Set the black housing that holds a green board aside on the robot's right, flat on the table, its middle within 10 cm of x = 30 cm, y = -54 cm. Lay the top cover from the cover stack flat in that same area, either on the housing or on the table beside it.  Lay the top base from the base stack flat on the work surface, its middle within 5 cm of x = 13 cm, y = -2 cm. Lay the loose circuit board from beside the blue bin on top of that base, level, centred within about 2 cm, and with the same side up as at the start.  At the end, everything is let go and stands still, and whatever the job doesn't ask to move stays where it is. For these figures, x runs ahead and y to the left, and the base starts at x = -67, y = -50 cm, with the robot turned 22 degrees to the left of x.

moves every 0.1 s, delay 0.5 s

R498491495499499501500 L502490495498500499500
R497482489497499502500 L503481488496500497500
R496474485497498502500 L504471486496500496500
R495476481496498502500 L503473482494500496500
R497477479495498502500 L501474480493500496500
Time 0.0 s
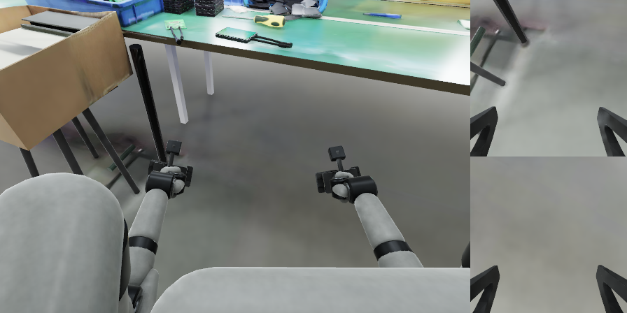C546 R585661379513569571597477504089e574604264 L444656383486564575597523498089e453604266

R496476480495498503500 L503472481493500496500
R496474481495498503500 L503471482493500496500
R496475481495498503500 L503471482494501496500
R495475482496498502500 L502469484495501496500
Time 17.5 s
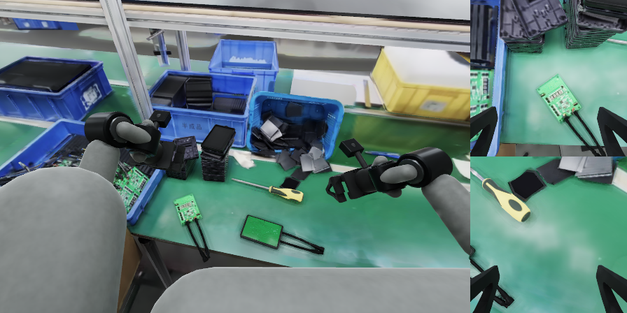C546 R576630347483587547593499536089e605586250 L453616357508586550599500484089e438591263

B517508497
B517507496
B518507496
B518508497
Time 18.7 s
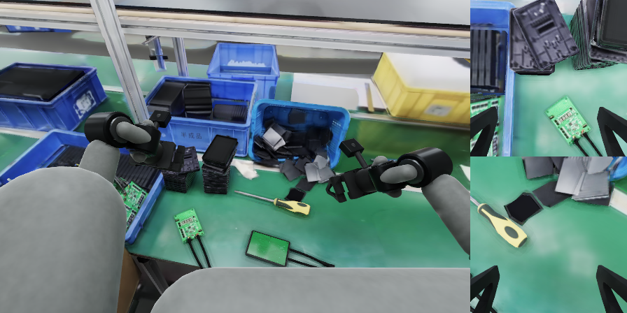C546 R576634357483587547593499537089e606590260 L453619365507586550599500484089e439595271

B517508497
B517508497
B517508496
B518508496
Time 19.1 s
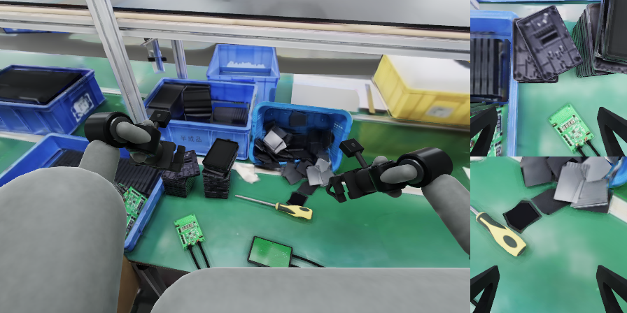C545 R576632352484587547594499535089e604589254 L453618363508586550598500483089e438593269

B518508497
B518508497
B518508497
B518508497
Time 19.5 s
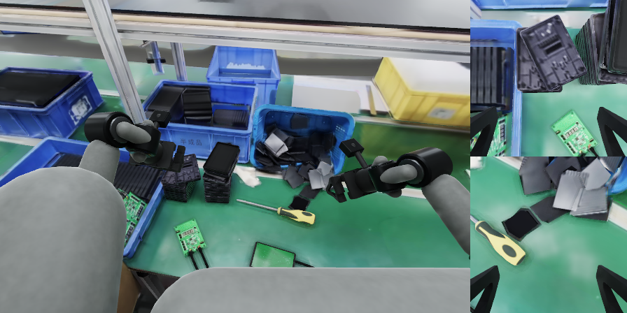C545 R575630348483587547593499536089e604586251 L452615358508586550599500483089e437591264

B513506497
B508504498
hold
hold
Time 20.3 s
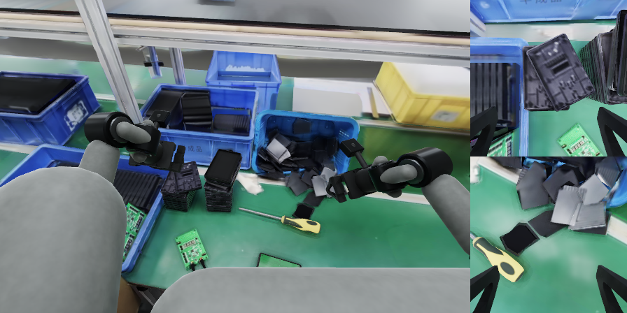C546 R579633349483587547594499535089e608589251 L456618359508586550599500483089e440593266

R494503493498496501500 L499500503497513502500
R492503491497494501500 L497500504497516503500
R489504489496493501500 L495498505497518505500
R488503489497493501500 L493498505497518506500
R488503488497492501500e513482503 L494497506498518505500
R488504488496492500500e515479505 L493496506499518505500
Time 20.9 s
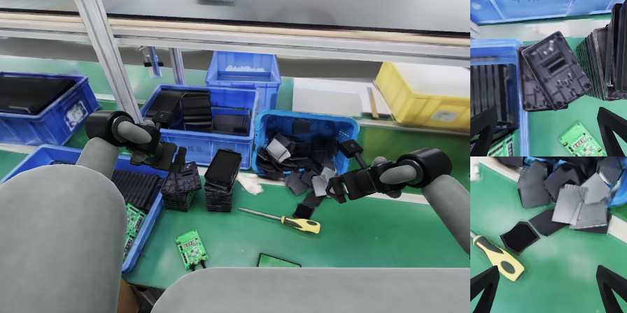C545 R576633349483587546593499538089e606588253 L455619360513588546596500473089e431586267

R491504488496492499500 L495496506498518505500
R494501492498492499500 L496496506498518505500
R491502489497492500500 L498495508499518505500
R489502489497492500500 L499496507499518505500
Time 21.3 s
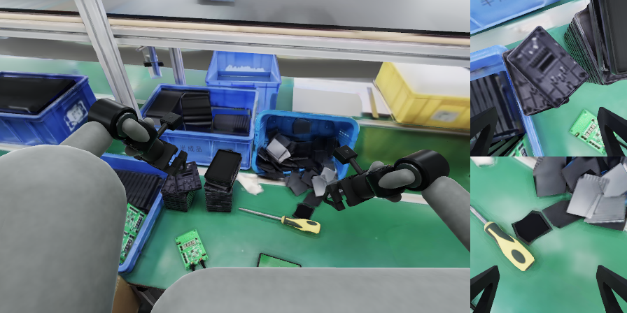C545 R572635345478589540589502545089e609585252 L455621361519591538587502451089e420569270

R489502490497492500500e508482509 L500498506499518504500
R489502490497491500500e508481510 L500498506500518504500
R492501491497492499500 L500499505500518505500
R492502492497492499500 L501500504499519505500
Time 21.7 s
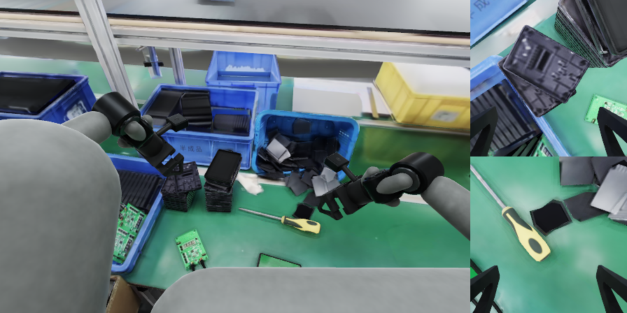C545 R567638338473591531583506556089e613578254 L455621362522593528569506427089e417554274

R490503490497492499500 L501500504499519505500
R491502490497492499500 L503499505500519504500
R491502490496492499500e502487510 L504500504501519504500
R491502490496492499500e501486511 L503501503501518505500
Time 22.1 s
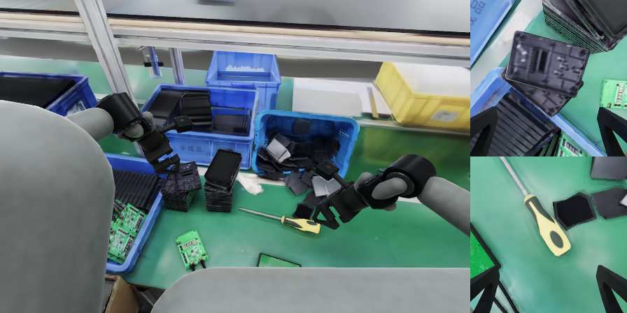C545 R562640334470592523576509564089e615573256 L454622364522595522550508414089e418549276

R493501493498492498500 L503502503500518505500
R492501493498492498500 L504502504501519504500
R489503490497492499500 L503501504501519504500
R489503490497492499500 L502502502501519505500
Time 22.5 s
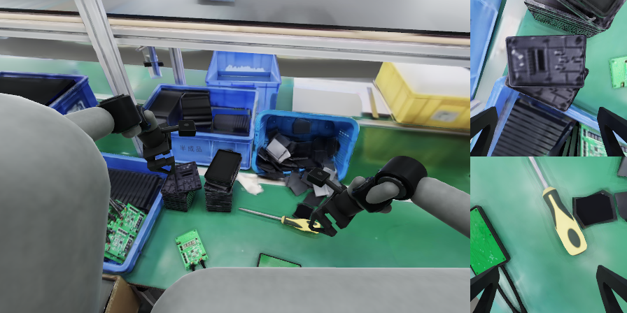C545 R557642329468594515569512572089e616571259 L454622366520597516525511404089e419546278

R488502491497492499500e497493511 L502502502502519505500
R489502491497493499500e496492513 L503502502502519504500
R489501493498492499500 L503503502502519504500
R487501494498492499500 L502502503503518504500
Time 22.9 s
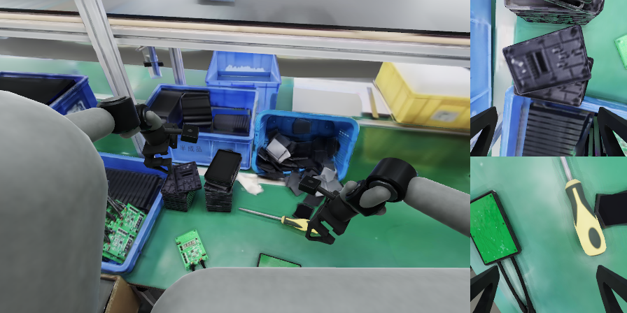C545 R554643324469595507560514579089e616567263 L455623367517598513498513401089e420546279

R486502492497492499500 L502501504503518503500
R487502491497492499500 L502501504503519503500
R489502491497492498500 L502500505504519503500
R488502491498492498500 L503499506505518502500
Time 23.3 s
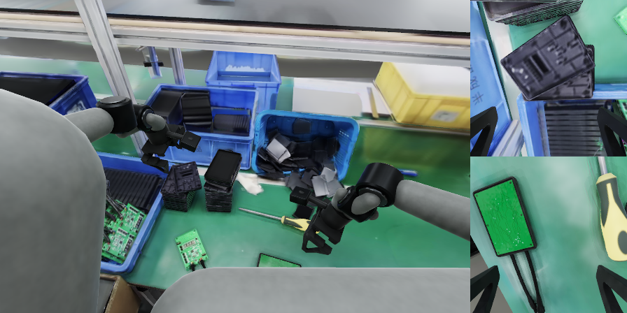C545 R550646318471596498552517584089e615565266 L455624369514598512470515406089e421546280

R487503492498492498500 L503499507506518502500
R488504492498492498500e491497514 L502499507506518502500
R488504493499493497500e490498514 L502499506505519501500
R487503495500493498500 L502499506505518501500
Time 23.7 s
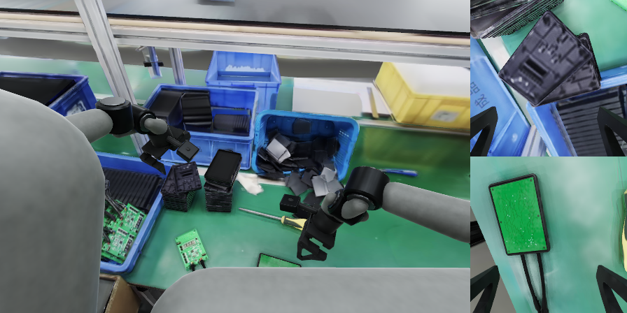C545 R546648314473596491542520589089e612565269 L456626369511599511445516418089e422548282

R486505497502494498500 L503500506505518501500
R489509496503495497500 L504500505505519500500
R490510497505497497500 L504502504505518501500
R492509500506499498500 L504504503504516502500
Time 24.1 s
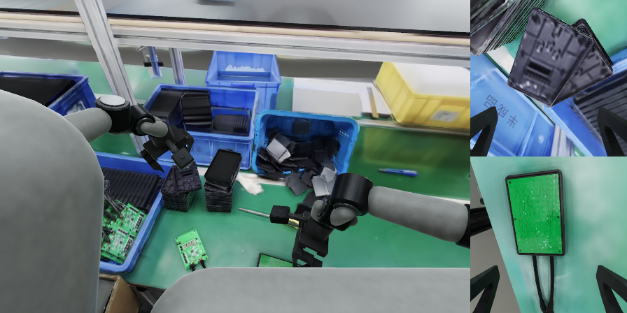C545 R542650309478596484533522592089e609565273 L457627370512598515425519436089e423549284

R495506499503500499500 L505504501502510501500
R497504497 L505504499500504501500
R498502499501500499500 L503504498500501502500
R498502500 L504506497499500503500
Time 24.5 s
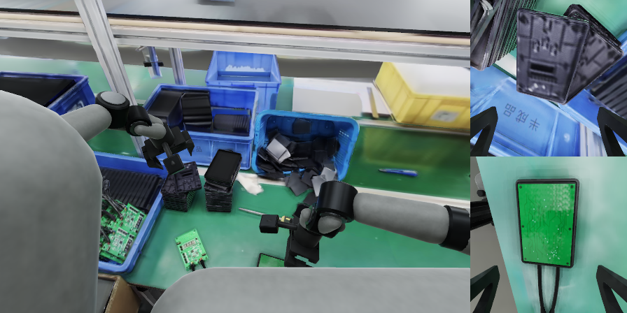C545 R537653307482597486526519595089e606567276 L457628372514597518411521460089e426551286

R497502499501500499500 L504507496499500504500
R497502499 L506507496499500504500
R498503498501500500500 L506506497499501503500
R499502499 L505504498
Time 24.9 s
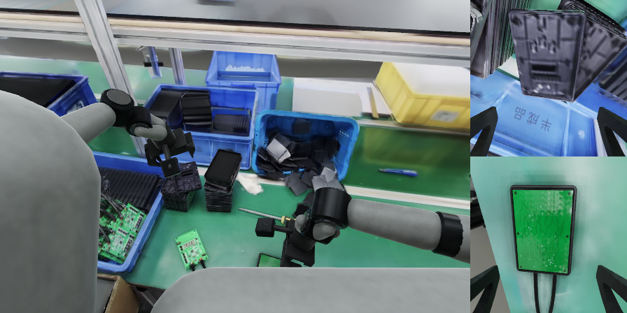C545 R536655307483598490526514596089e605569276 L458629372514597520406520471089e427552288

Re499498503 L503502499
L501502498
L501502498
R498498503 L501502498
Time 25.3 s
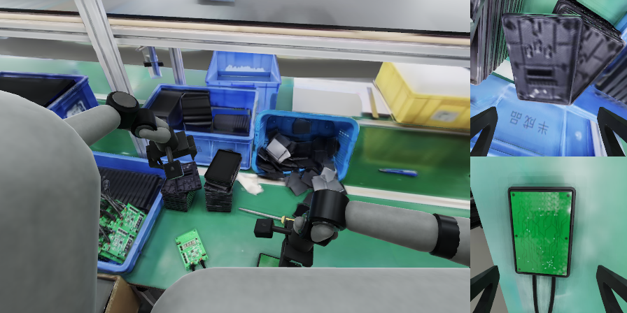C545 R535656307484598491526513596089e604570276 L458631372509598519405514471089e428552288

R498498501 L501502498
R498499501 L501502498
R498499501 L501501498
hold
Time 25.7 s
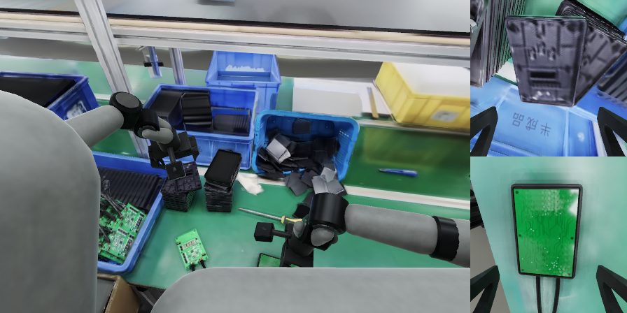C545 R535657305484598491526513596089e604570276 L459632372509598519405514471089e428553288

hold
hold
hold
hold
R496508499 L499508507
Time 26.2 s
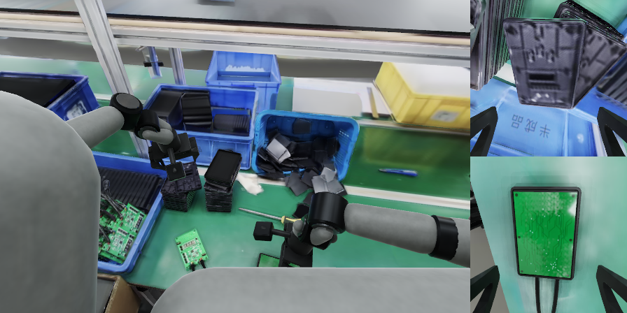C545 R535657306484598491526513596089e604571276 L459632371508598518405513471089e429553289

R493516499501501499500 L499517513499499500500
R491520498 L500521517
R491520494 L502519516
R495512496 L504510511
R496510497 L503508506
R497512498 L500510506
R498509496 L499508504
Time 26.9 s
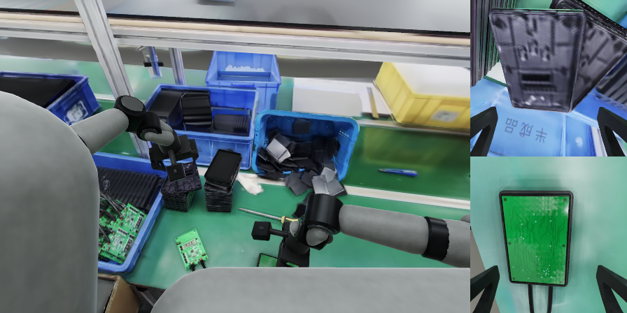C545 R533661307485599493527511596089e602573276 L457638375506598517405511470089e433556291

R497506491 L505504502
R496505490 L508502503
R496504488 L508501504
R497503488 L507500504
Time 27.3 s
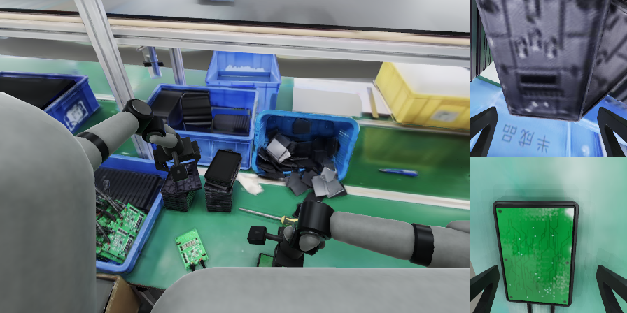C545 R532666308485599494527510596089e600576276 L458643378507598518405512471089e438559295

R498502491 L504499503
R500503494502500499500 L500500502499499503500
R501504496506500497500 L498502502498499507500
R501505496507500497500 L497502502498499508500
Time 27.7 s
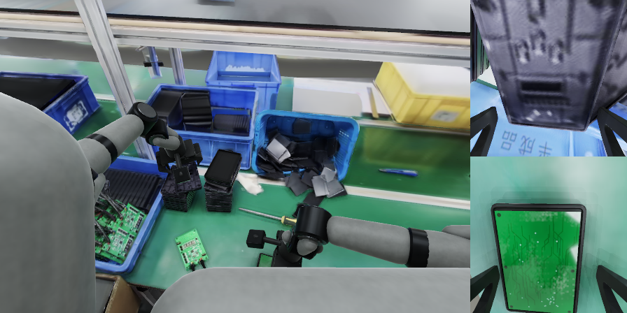C545 R531668306485599493527510596089e599578275 L460645379507598517405512471089e441560297

R502505497506500497500 L496500502498500508500
R502502498503500498500 L496499502499500505500
R501500497 L497498502
R500500497 L497497502
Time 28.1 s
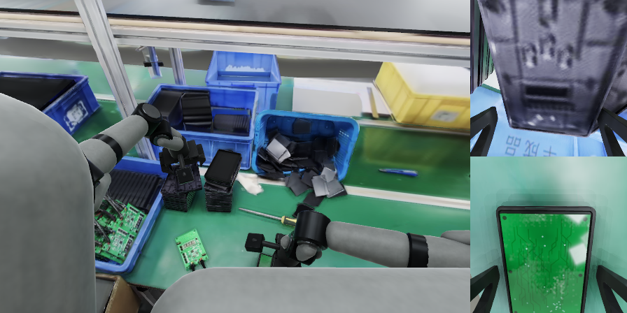C545 R531669305486599497527507596089e598579274 L461647378505599515405509471089e443561298

R501500497 L497497502
R501500497 L497497502
R501500497 L499497502
R501500497 L500498501
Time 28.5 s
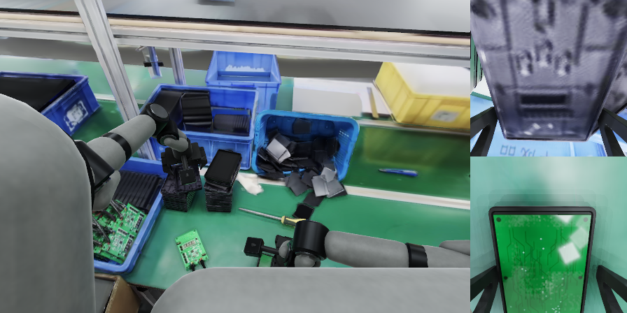C545 R531670305488599504527499596089e598581272 L461648378497599513404501471089e446561299

R500500497
hold
hold
hold
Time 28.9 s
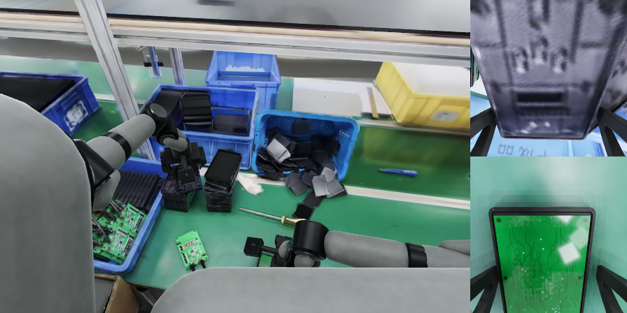C545 R531670305489599504527499596089e598581272 L460648379496599513404500471089e446561299

hold
R500500499 L501498500500502500500
R500501499 L500497500500504500500
R500501499500500500460 L500497500500503500460
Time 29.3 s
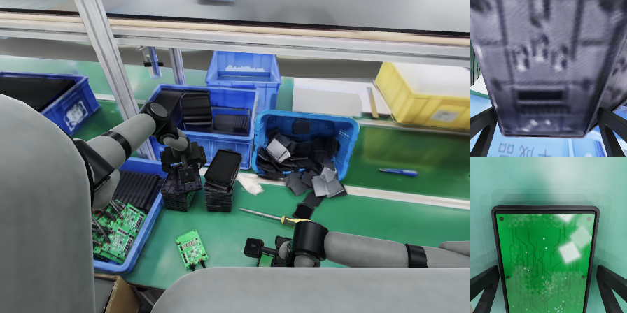C545 R531671305489599504527499596089e598582272 L460648379496599513404500471089e446560300

R500500500500500500460 L500498501500501500460
R500500500501500500460 L501500500500500500460
R500500500501500500460 L501500500500500500460
R500500500500500500460 L501499500500500500460
R500489500 L497490499
R500477500 L493481498
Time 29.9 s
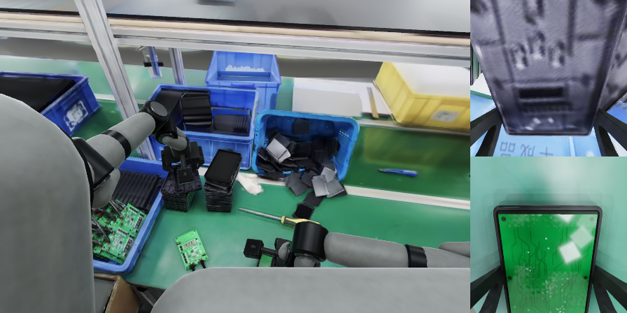C545 R531671304489599504527499596080e598582272 L460647379496599513404500473080e446560300

R506470503 L488475494
R515470508501499499490 L482474489
R528480511501497499490 L484486479501498501490
R534489513501496499490 L485496473
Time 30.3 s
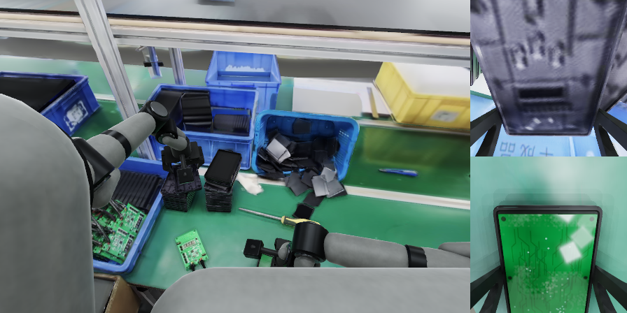C545 R530670304489599504527499596080e599581272 L461647378497599513404500474080e444559299

R538495513500497499490 L487502469
R537495515501497499490 L487507464498497500490
R537494515501496499490 L488506464499497500490
R538495514500496499490 L489503467
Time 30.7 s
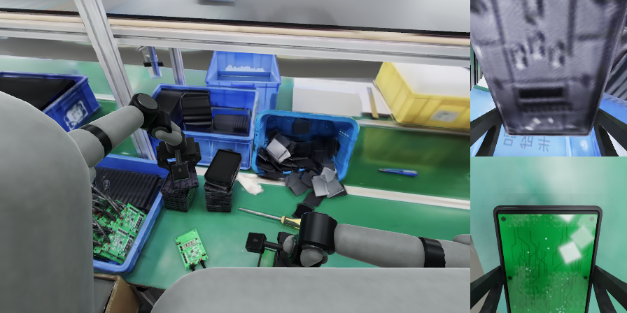C545 R532661305488599504525499597080e602576272 L458639375497599513403501474080e437556295

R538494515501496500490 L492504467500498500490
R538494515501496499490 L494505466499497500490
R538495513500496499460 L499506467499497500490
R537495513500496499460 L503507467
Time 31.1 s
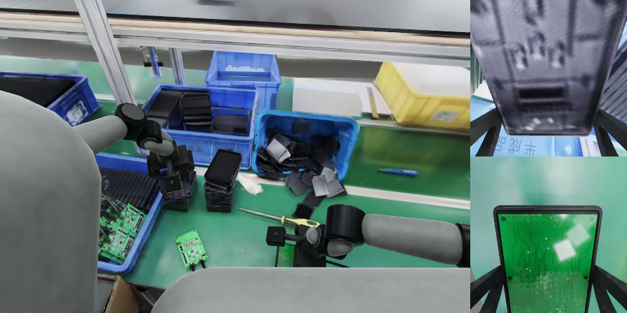C545 R547659309487599503520500598080e610563272 L454639362497599514404501472080e425551284

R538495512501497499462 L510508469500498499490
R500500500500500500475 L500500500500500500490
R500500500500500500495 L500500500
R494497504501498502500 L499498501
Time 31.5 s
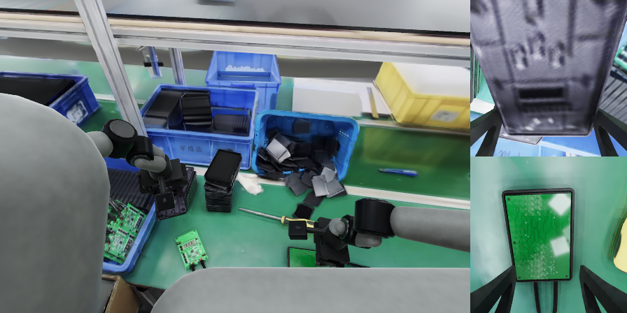C545 R560658313487599502513500599038e615553270 L452640350495599514405500470080e419548277

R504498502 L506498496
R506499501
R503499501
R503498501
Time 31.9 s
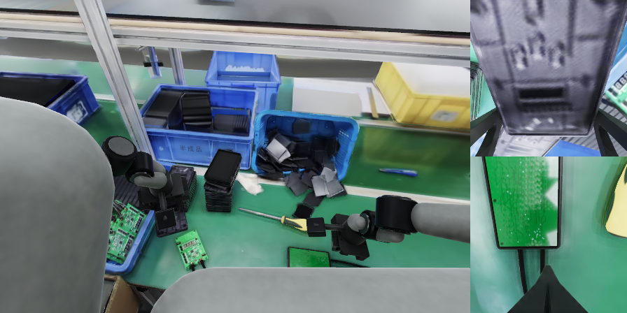C545 R568657315489599502512499599000e616549269 L453643343496599513405500469080e417546273

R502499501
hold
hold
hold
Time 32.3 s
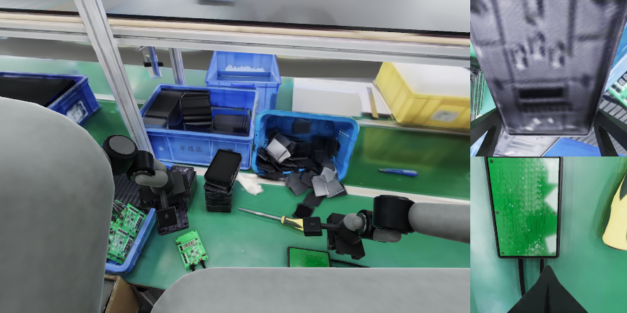C545 R566657315487599502511499599000e616550269 L455642343496599514405501470080e417546273

hold
R498497499497500501540
R496494498494500501540
R493490499491500500540
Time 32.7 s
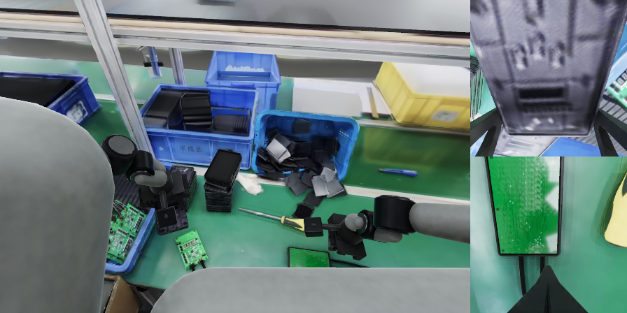C545 R567657315487599502511500599000e616549269 L454642343496599514405500469080e417546273

R490488499488500500540
R487492499492500501540
R489498499496500500532
R491501497497501500516
R493502499500500500505
R494504499502500499500
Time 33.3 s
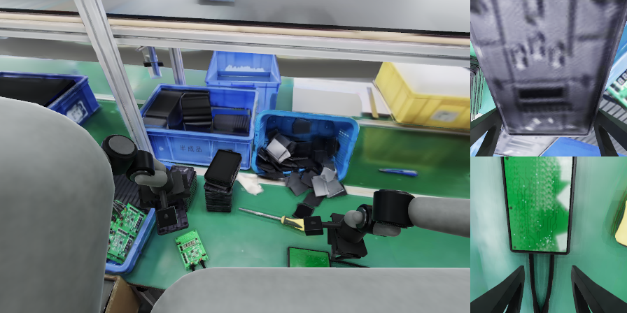C545 R566656313487599491510511599050e616549270 L454642343496599514405501469080e417546273

R495506499504501499500
R494507498504501500500
R496505496
R498501498
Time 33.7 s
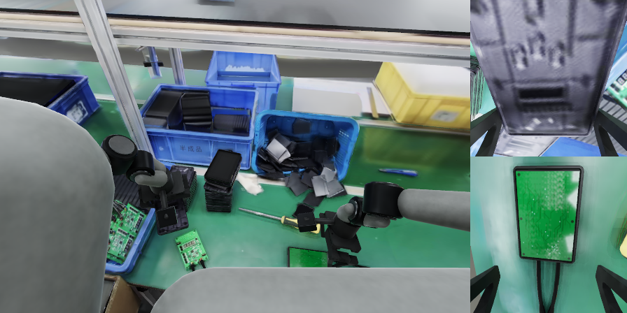C545 R563655313487598485510516598089e614550273 L454642343496599514405501469080e417546273

R498500500
R498499501
hold
hold
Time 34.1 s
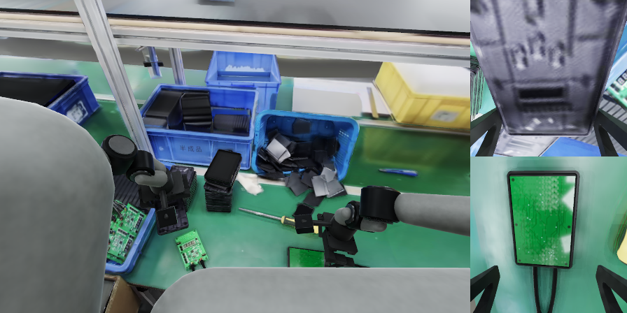C545 R561657313487599489511513599089e614551273 L454642343496599514405501469080e417546273

hold
hold
hold
hold
hold
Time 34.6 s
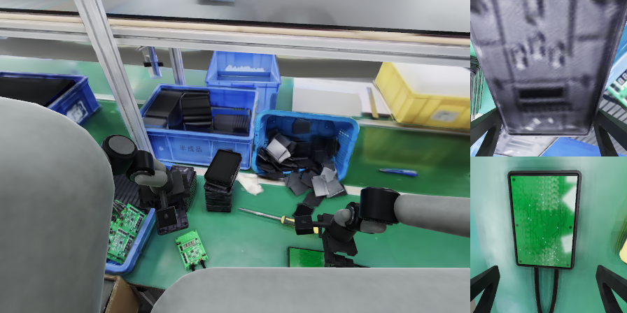C545 R561657313487599489511512599089e614552272 L454642343496599514405501469080e417546273

R497508498
R493517498
R492522497500501499500
R493520498
R495517499
R498515500
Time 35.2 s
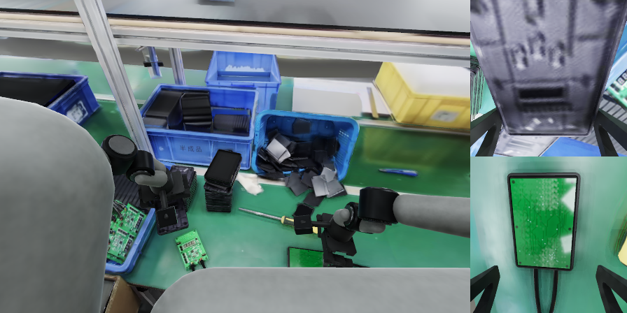C545 R560657313487599490511511599089e613554273 L454642343496599514405501469080e417546273

R499510498
R498506496
R498503494
R498501493
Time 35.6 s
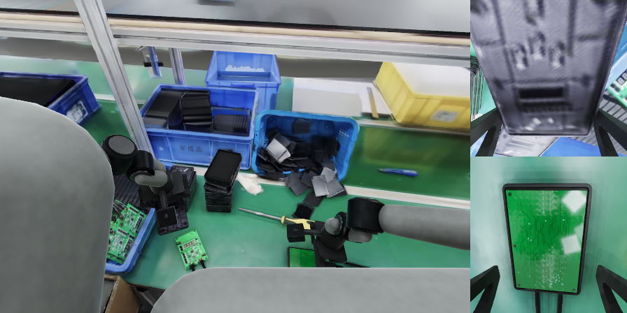C545 R557666311488599489511512599089e611559274 L454642343496599514405501469080e417546273

R499500496
R501502498503500500500
R502505498506500499500
R503505499508500499500
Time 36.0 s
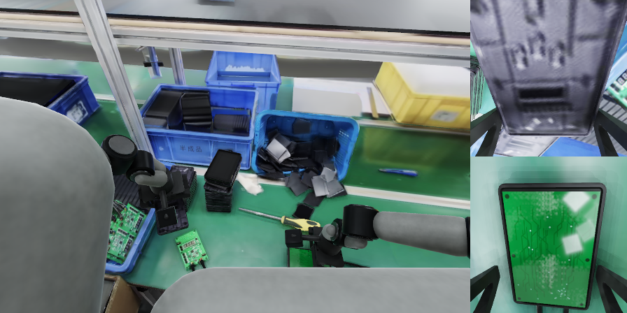C545 R557669309489599490512512599089e610562274 L454642343496599514405501469080e417546273

R504504502508500499500
R505501502504500499500
R504500500
R503499500
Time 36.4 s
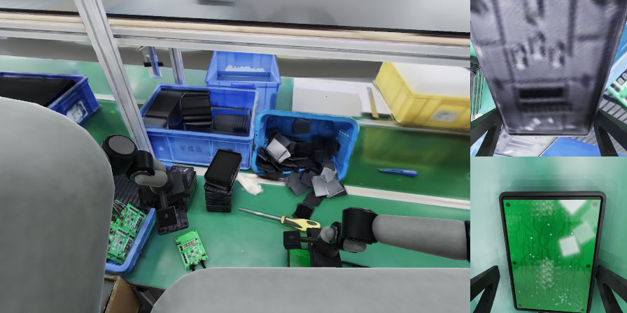C545 R556670310488599494512508599089e610563273 L454642343496599514405501469080e417546273

R503499500
R503499500
R503499500
R502499500
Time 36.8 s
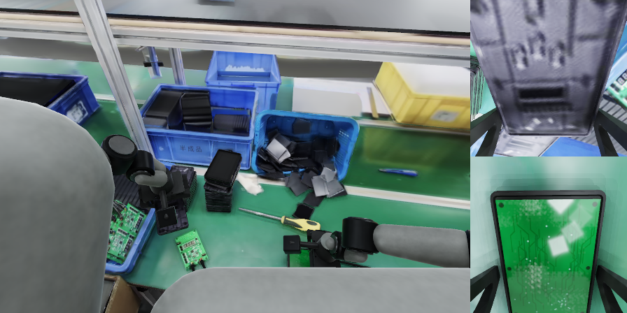C545 R556671310489599502512499599089e610564271 L454642343496599514405501469080e417546273

hold
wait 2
R500499500500500500460
R500500500500500500460
R500500500500500500460
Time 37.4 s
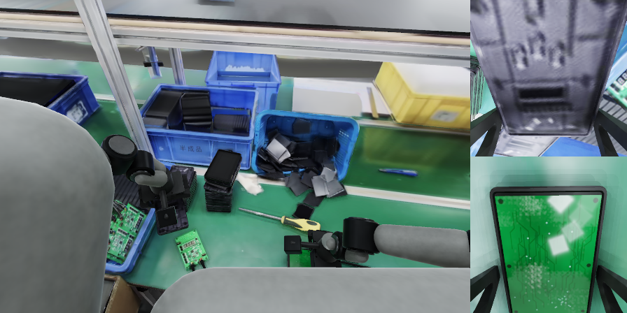C545 R557671310489599502512499599089e610564271 L454642343496599514405501469080e417546273

R500499500500500500460
R500499500500500500460
hold
hold
hold
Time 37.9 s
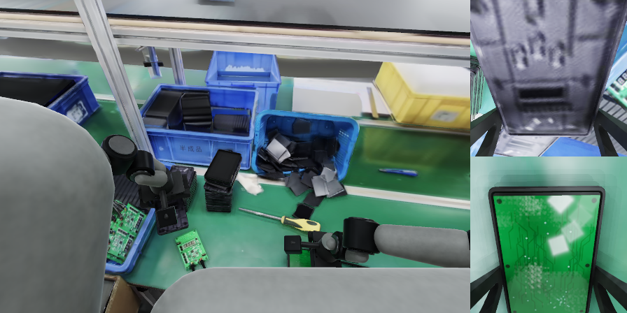C545 R557671310489599502512499599080e610564271 L454642343496599514405501469080e417546273

hold
R500487500 L503502494500498500490
R500476500 L507505487
R509469504 L512509479499498499490
R518469508501499499490 L513512476
R530480511501498498490 L515510480499498500490
R534489513500497499490 L518509484
R537494512500497499490 L522508486
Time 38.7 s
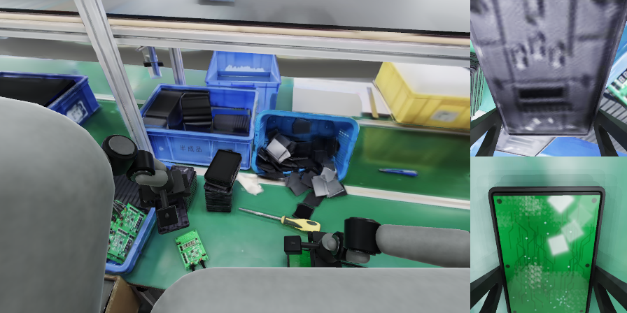C545 R556669309488599502511500599080e611562271 L455642343496599516405501468080e416546272

R540494513501497499490 L523509486499499500490
R539493516501497499490 L526508487
R539494515500497499490 L527508488
R537494513500497499490 L526508489
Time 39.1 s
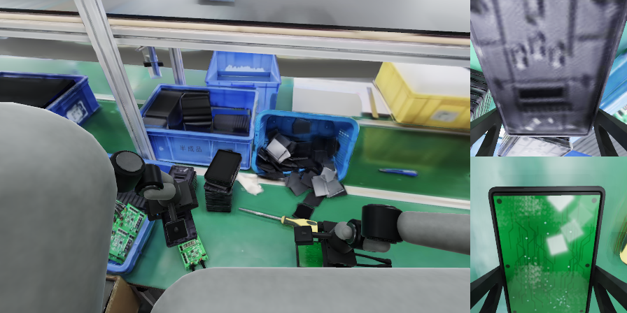C545 R562660311488599501509500600080e615552269 L461645336496599515406502465080e416547270

R538494513501497499490 L526508489499500499490
R538495512501497499490 L527507488
R539495512500497499490 L527507488
R538496510500497499490 L528507489499499499490
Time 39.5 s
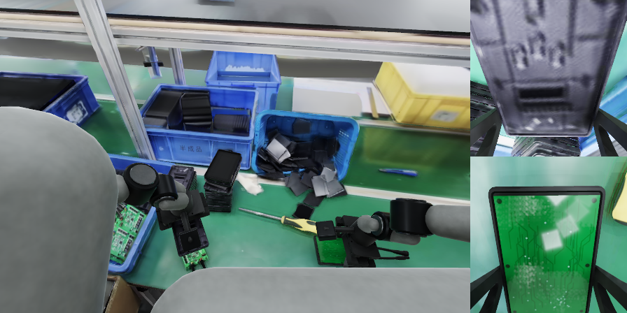C545 R576658315488599500504501600080e618545267 L468648332495599515407501463080e417551270

R538496510 L527507489
R538498507500498499490 L528507489
R538499507500497499490 L528507489
R537501504500497499490 L528507489
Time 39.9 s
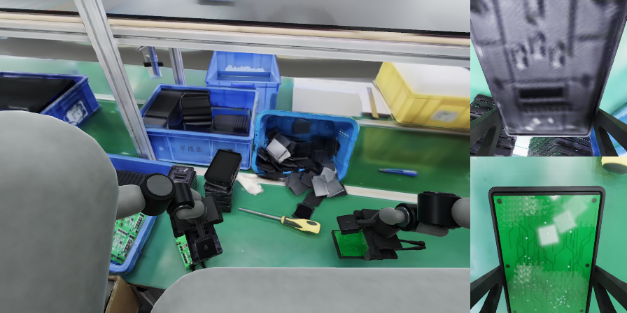C545 R590657319488599500499500600080e619541265 L477651328495599515407501463080e419556271

R537502503499497500490 L527507489
R537502503499497500490 L526508489
R537503503500497500490 L525509490500499500490
R530505503500497501490 L522514490
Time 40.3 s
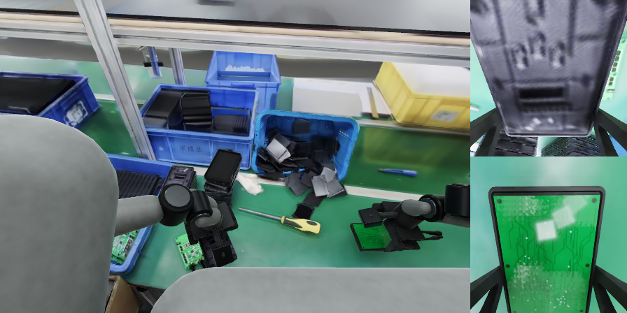C545 R605655324488599501495499600080e620540265 L487653325495599514408501462080e422562272

R530506503499497501490 L521517490
R529510503 L514521492
R524514503500498500490 L508521494
R512514500 L503517496
